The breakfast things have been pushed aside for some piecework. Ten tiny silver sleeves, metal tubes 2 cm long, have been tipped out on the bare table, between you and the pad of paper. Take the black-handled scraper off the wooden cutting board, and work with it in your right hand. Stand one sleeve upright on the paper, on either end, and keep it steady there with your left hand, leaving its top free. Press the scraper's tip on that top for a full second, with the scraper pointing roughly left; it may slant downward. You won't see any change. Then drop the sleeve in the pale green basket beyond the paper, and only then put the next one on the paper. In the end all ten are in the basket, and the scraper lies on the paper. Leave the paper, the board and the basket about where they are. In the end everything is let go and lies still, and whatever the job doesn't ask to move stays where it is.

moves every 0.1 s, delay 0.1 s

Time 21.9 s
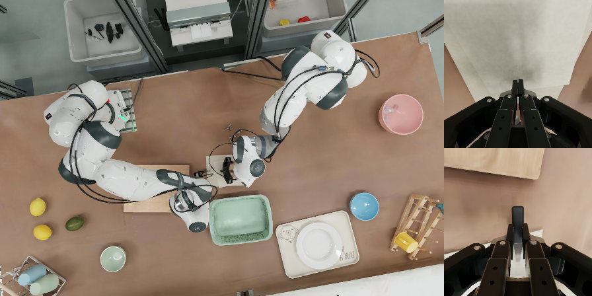C586 R475835239496583556487444582012e401706257 L502840241463593496505497400004e574700313

R502496506 L491500514503503503497
R502497505 L490499513503503504497
R502499504 L490498513503503504497
R501500503 L491499514503503503497
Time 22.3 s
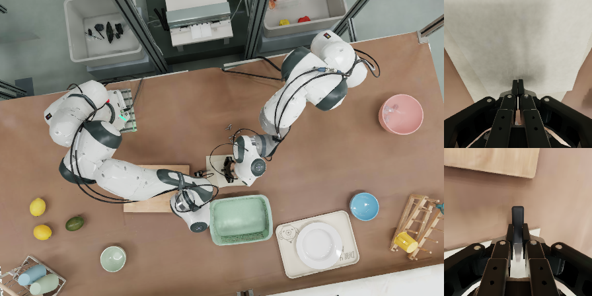C586 R476834240494582557488443581012e401706257 L504841242462593496505498400004e574700313

L491500514503503503497
L492501515503503502497
L493502516503503502497
L493503516503503502497
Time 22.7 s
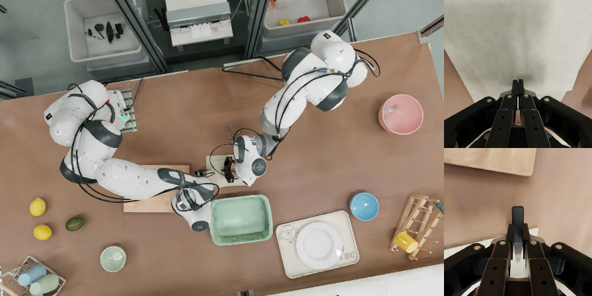C586 R476834241494582557488443581012e402706258 L503842242462592496505497400004e574700312

L494504517503503502497
L495505517503504502497
L495505517504504502497
L495505517504504502497
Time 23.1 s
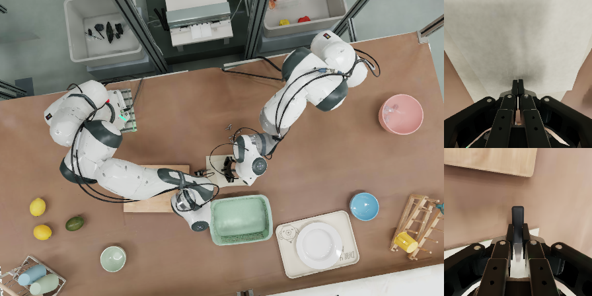C586 R476834240494582557488443581012e402706258 L503842242461592495505496400004e574700312

L494505517504503501497
L495505517504503501497
L494505517504503501497
L494505517504503501497
L494505517504503501497
L494505517504503501497
R509499499 L494505517504503501497
R518498499 L494505517504503501497
R527497498 L495505517504503501497
